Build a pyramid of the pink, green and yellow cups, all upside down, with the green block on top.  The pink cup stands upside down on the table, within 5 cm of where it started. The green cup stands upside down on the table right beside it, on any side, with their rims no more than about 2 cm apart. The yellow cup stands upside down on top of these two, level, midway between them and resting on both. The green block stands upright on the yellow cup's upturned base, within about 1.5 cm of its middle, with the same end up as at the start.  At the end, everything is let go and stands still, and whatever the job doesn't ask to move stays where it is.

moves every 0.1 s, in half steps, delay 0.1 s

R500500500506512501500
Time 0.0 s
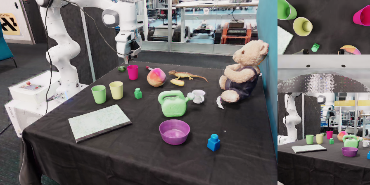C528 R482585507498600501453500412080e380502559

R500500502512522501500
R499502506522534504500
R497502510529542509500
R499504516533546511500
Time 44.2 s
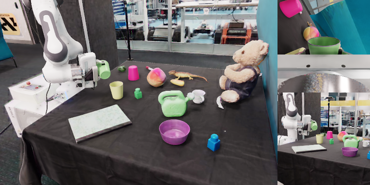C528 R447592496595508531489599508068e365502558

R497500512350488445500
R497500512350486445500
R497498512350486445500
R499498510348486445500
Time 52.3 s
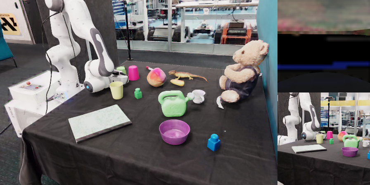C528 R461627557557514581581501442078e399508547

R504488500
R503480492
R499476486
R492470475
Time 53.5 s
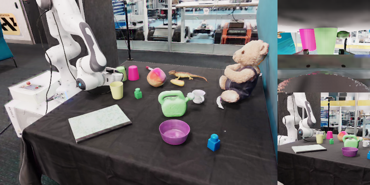C528 R455614542559516579580500441079e385505548

R491406399511528491500
R490434403513528491500
R496452431513520493500
R500462428513520493500
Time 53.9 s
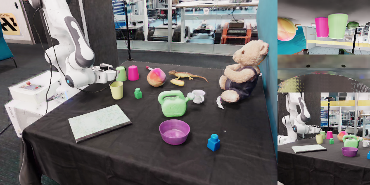C528 R452605527570512571571499430079e378503549

R505468420513520493500
R506470406513524491500
R509470424513520491500
R511472421513518491500
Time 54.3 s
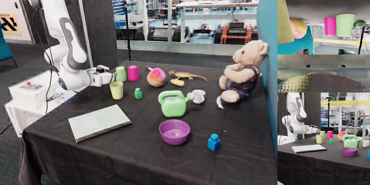C528 R451605516576510564564499423079e380504546

R513472415511516489500
R514472407511518489500
R513472421509514491500
R512474429509510491500
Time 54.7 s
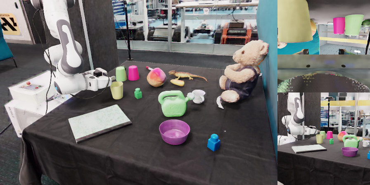C528 R451605505581508558559500419079e385506542

R513472439509506491500
R515472443509504491500
R515472447507504493500
R514470453507504493500
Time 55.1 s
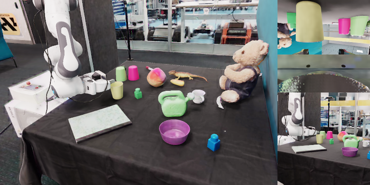C528 R451606498581508558558500418079e389508538

R513468461509504491500
R513466465509504491500
R511466467509504491500
R511466467509504493500
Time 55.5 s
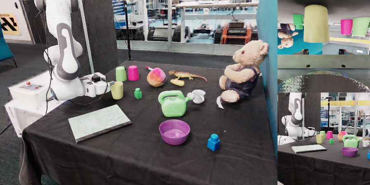C528 R452607494581508558558499418079e392510535

R511464467509504493500
R512464473509504493500
R512462479509504491500
R511462485509504491500
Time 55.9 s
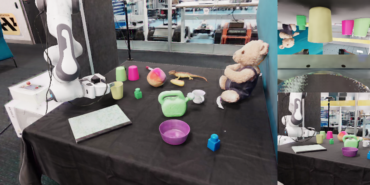C528 R452607492581508558558500418079e393510534

R511462487509504491500
R511462489507504491500
R511462489507504491500
R509468491506504495500
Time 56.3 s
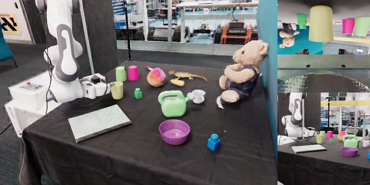C528 R452605491582505557557500418079e393511533

R506476495504502496500
R504484500
R504490504
R502494504
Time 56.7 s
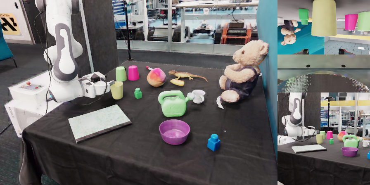C528 R453603489582503557557500418079e393511533

R502498504
hold
hold
R498502502
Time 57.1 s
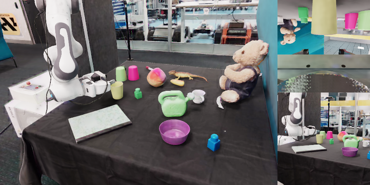C528 R453602490582502557557500418079e392510534

R498502502
R498502502
R498502504
R500502502
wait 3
R500532500
R498562500
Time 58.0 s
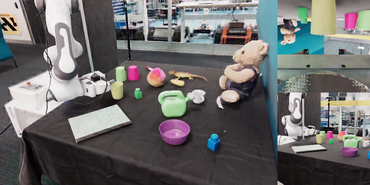C528 R453602490582503557557501418079e393511533

R498560500
R502572498
R504576496
R505562494
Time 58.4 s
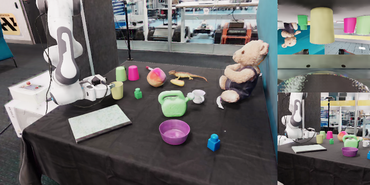C528 R453610491583504556556502417079e396513531

R508554495
R514546495
R520536500
R526528502
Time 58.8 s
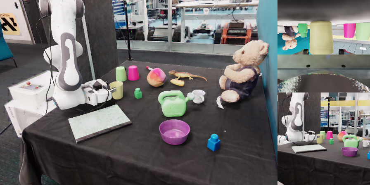C528 R454616492583504556555503417079e399515528

R528522504
R526520504
R522518502
R520518502
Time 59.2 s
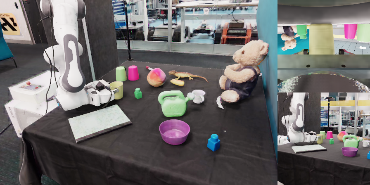C528 R457616494583502556556503417079e401516528

R520518504
R518518502
R520518504
R520516506
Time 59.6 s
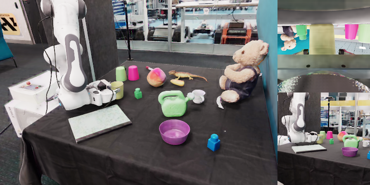C528 R458617495583502556556502417079e401516528

R518516504
R512516503
R508516501
R506516499
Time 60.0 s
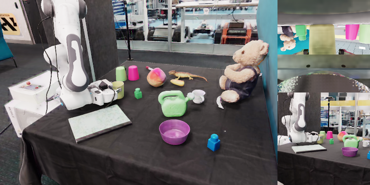C528 R460617495583502556556502417079e402516528

R506514499
R506514499
R506514499
R504512498
R502508496
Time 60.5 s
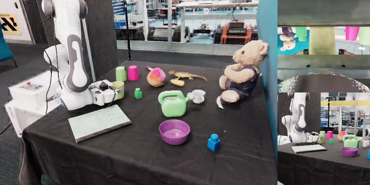C528 R460618496583503556556501417079e402517528

R501504494
R501500494
R498496496
R498496498
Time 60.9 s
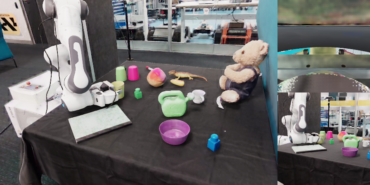C528 R461619495582503557557500418079e403517527

R498496500
R498496502
R498496502
R498496504
R498496504
R498496504
R498496502
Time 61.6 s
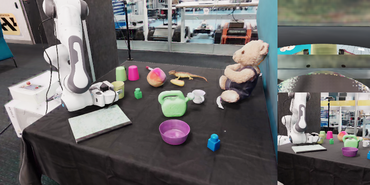C528 R461619495582503557557500418079e403517527

R498498502
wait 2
R503500506
R507500511500502502500
R507500509
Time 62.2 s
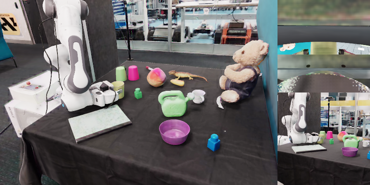C528 R461619495582503557557500418079e404517528

R507500507
R506498505
R504498502
R504498500500504502495
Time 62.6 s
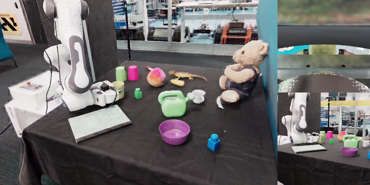C528 R461619496582503557557500418079e404517528

R504498500500504502495
R502498500500504502493
R502498502500502502493
R502498502500502502493
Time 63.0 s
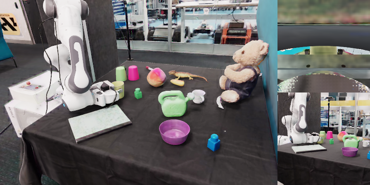C528 R461619496583503556556500417071e404517528

R502498500500500502493
R502498500500500502495
R502498500500500500495
R502500500500500500506
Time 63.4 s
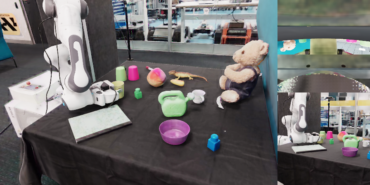C528 R461618496583504556556500417071e403517529

hold
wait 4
R500492498
R498484498
R498468498
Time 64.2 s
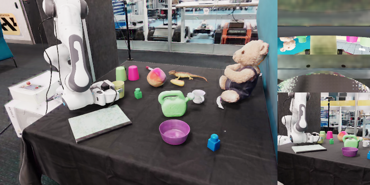C528 R462618496583503556556500417071e402516529

R498454500
R496440500
R494432501
R492430503
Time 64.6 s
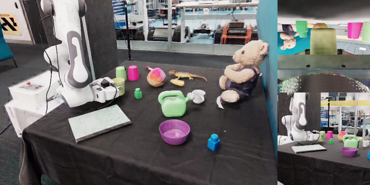C528 R463611495583503555555500417071e399513532

R490430505
R487450507
R485472509
R485490509
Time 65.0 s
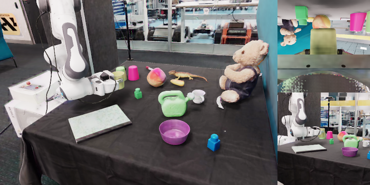C528 R463603495584502554554500416071e393510536

R485500507
R488504505
R488502503
R492500501
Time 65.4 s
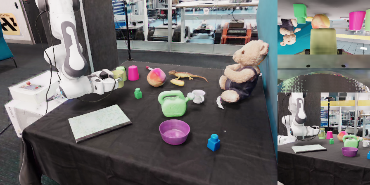C528 R462603496584503555555501416071e392509537

R496500502
hold
hold
hold
